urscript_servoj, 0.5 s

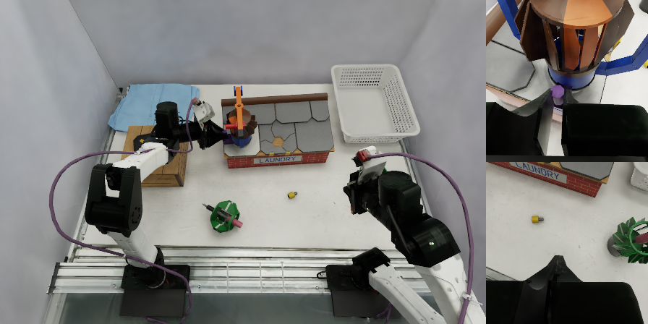R joints 25 31 51 -51 2 1, 181 -232 244, 80 31 -51, 36 -93 1, 0. L joints -8 100 61 15 58 21, 415 106 173, 36 -91 -22, -93 -37 0, 13. Camera -157 10 958, 51 3 -86, 1 -100 -4
servoj([0.4315, 0.5392, 0.8891, -0.8879, 0.0435, 0.0156]) # right
rq_move(255) # right
servoj([-0.1434, 1.7417, 1.0568, 0.2634, 1.0085, 0.3592]) # left
rq_move(215) # left

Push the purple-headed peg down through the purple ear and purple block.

servoj([-0.1410, 1.7571, 1.0485, 0.2954, 1.0295, 0.3583]) # left
rq_move(255) # left
